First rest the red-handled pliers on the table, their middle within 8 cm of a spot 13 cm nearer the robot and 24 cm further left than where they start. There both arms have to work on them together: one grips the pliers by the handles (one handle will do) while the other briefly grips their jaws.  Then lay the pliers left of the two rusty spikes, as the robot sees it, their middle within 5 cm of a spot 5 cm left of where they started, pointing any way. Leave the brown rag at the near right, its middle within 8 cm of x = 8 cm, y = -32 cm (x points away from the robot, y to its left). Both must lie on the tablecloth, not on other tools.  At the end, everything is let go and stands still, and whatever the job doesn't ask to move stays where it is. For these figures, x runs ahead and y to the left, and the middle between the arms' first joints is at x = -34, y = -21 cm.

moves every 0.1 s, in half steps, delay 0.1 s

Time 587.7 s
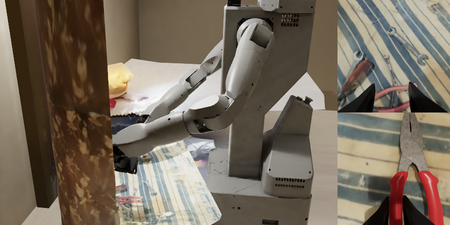C520 R435726694448583480465501594018e541639769 L457697608524579556591500459041e543614558

R493506495
R493502495
R495500495
R497498496
R497496496
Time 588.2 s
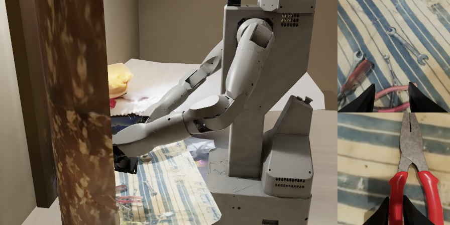C520 R435727693447583480465500594018e541640767 L457697608524579556591500459041e543614558

R498496498
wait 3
R498500500500500500515
R498500500500500500515
R498498500500500500514
hold
hold
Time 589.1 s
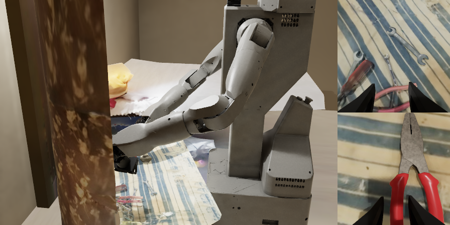C520 R434727693447582479464500593031e541640767 L457697608524579556591500459041e543614558

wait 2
R502478500
R502454500
R524424496500508498506
R543412504501518496506
R568440498499520494514
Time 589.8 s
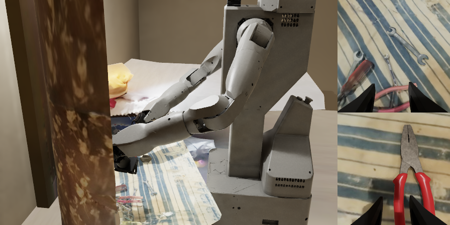C520 R435715692446583483469499595034e543640771 L457697608524579556591500459041e543614558

R588484491501520490511
R601512487500520486507
R573514489499512490500
R559500491499514494511
R553490500501518494510
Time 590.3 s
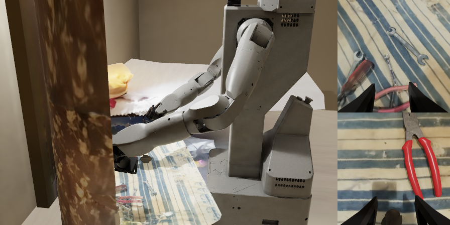C520 R453709690450586491484500599049e554647773 L457697608524579556591500459041e543614558

R552488496499518494506
R551496488499512494500e601566428
R545504491501510496500e633582387
R547508493501510494506e645584363
R557512489501510492506e639570364
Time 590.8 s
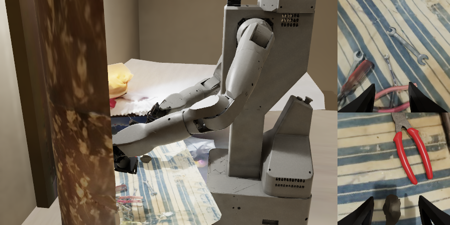C520 R458705692450587498495500600057e565654766 L457697608524579556591500459041e543614558

R559512489499510492500e627556374
R556514494499512492500e612542386
R550512497499510492500e592530401
R543510492499508492500e573520418
R538508484499506494500
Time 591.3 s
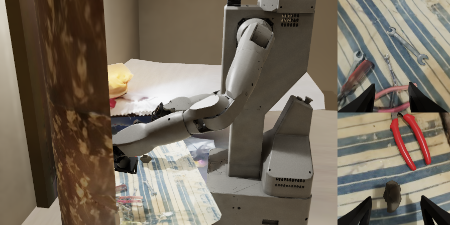C520 R465705692453588502501499600061e583662748 L457697608524579556591500459041e543614558

R524506484
R507500495
R498498502
R497500507
R499500504
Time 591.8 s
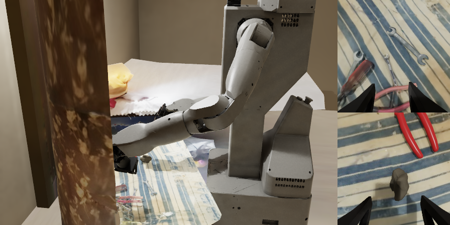C520 R470706689455589501503500600061e589664740 L457697608524579556591500459041e543614558

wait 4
R497520505500498500500
R493542509500494500500
R490554512
R492552511
R490538503500498500500
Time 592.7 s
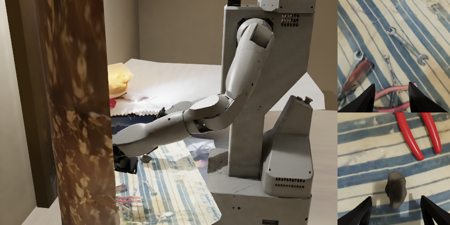C520 R468714691455589501500499600061e587663744 L457697608524579556591500459041e543614558

R493530497
R493522497
R494516499
R496516499
R497516496
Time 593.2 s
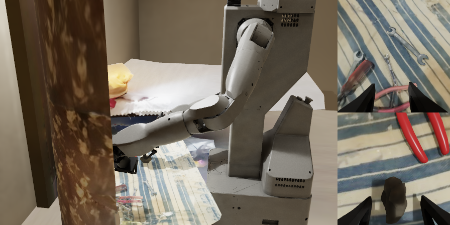C520 R467720691455589500499500600061e585663745 L457697608524579556591500459041e543614558

R497516496
R497514496
R497512496
R497508496498498500495
R499502496498498500495
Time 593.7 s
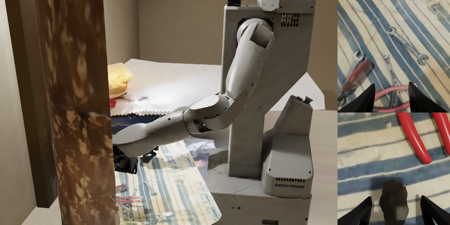C520 R466723691455589500499500600060e584663745 L457697608524579556591500459041e542614558

R500500498500500500492
R500500498500500500492
R499500496500500500492
R499500496500500500492
R499500496500500500492
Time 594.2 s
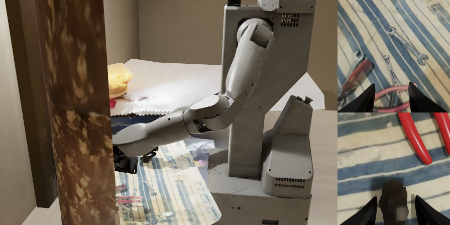C520 R466723692455589500499500600046e583663746 L457697608524579556591500459041e542614558

R502500498500500500492
R502500498500500500492
R502500498500500500492
R500500498500500500492
R500500498500500500492
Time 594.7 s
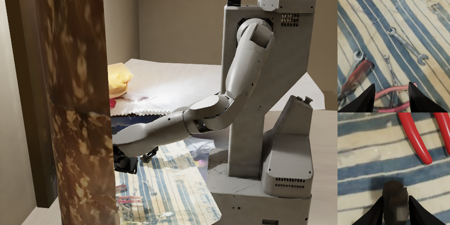C520 R466724691455589500499500600030e583663746 L457697608524579556591500459041e542614558

R500500500498500500492
R500498500500500500492
R500500502500500500492
R500502500500500500492
R500500500500500500495
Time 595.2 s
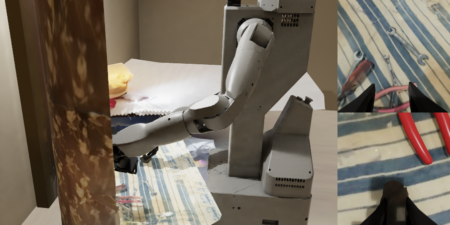C520 R466724691455589500499500600021e583663746 L457697608524579556591500459041e542614558

R500500500500500500495
R502500500500500500506
hold
hold
hold
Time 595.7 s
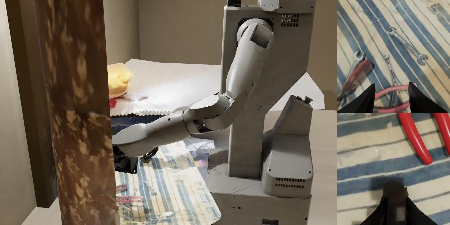C520 R466724691455589500499500600021e584663746 L457697608524579556591500459041e542614558

R500486502
R503470506
R518452528
R534444550
R549474568
R553502571
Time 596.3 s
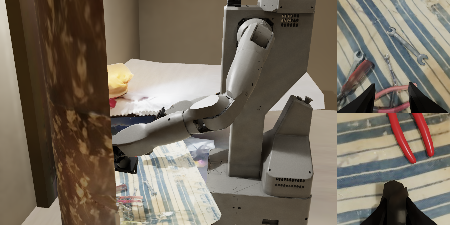C520 R468712696453588499499500600021e588663749 L457697608524579556591500459041e542614558

R555514571
R537510543
R533504544
R537500547
R545498560
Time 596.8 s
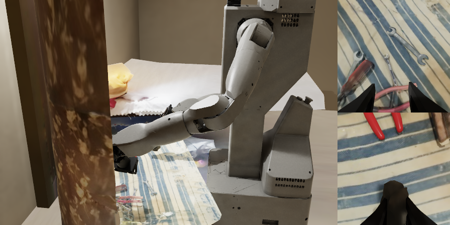C520 R478714709454589500499500600021e598663761 L457697608524579556591500459041e542614558

R534508552e527488557
R536512549e523486561
R538504553
R537496561
R530504550
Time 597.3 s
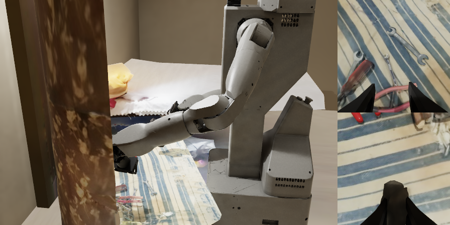C520 R486713721454589499498500600021e605660773 L457697608524579556591500459041e542614558

R529522532
R523526521e508484541
R519526521e505484544
R516522528
R506514527
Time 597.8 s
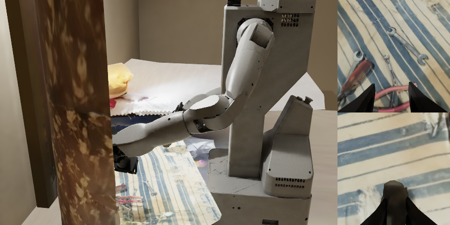C520 R493719728455589499498500600020e610657783 L457697608524579556591500459041e542614558

R504508516
R503510508
R501514504e492494515
R498516502e488494516
R501518506
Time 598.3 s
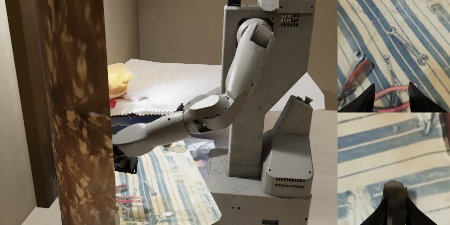C520 R494721730455589500499500600020e610656785 L457697608524579556591500459041e542614558

R493508507
R495504505
R496502503
hold
hold
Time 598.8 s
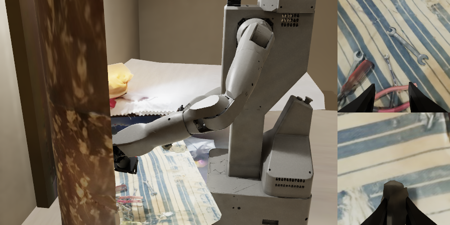C520 R494723731455589500499500600020e609655786 L457697608524579556591500459041e542614558

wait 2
R498498502500500500536
R498498502500500500536
R500500500500500500524
R500500500500500500506
hold
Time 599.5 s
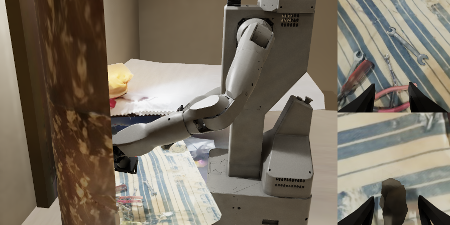C520 R493723731455589500499500600055e609655787 L457697608524579556591500459041e542614558

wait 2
R504478499
R506454501
R510418501
R512398500
R518414495
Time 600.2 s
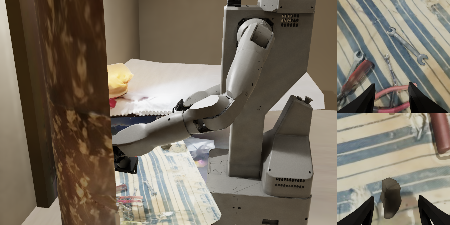C520 R493712732454589501499499600055e610655788 L457697608524579556591500459041e542614558

R515436492e503492518
R511470494e496492517
R504492499
R499500504
hold
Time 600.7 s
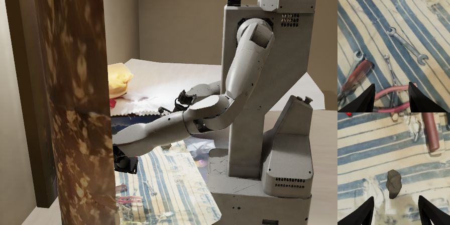C520 R496701731455589500499500600055e612653790 L457697608524579556591500459041e542614558

hold
hold
hold
hold
hold
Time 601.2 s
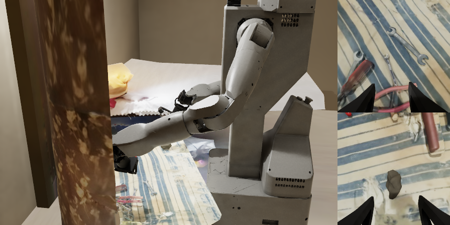C520 R496701731455589500499500600055e612653790 L457697608524579556591500459041e542614558

hold
hold
hold
hold
hold
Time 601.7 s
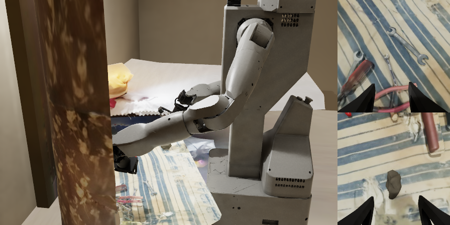C520 R496701731455589500499500600055e611653790 L457697608524579556591500459041e542614558

hold
hold
hold
hold
hold
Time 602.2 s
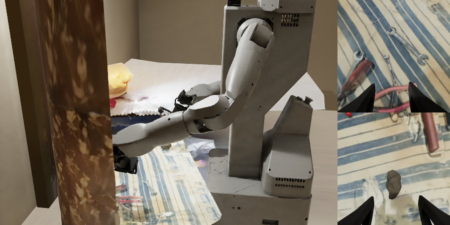C520 R496701731455589500499500600055e611653790 L457697608524579556591500459041e542614558

done
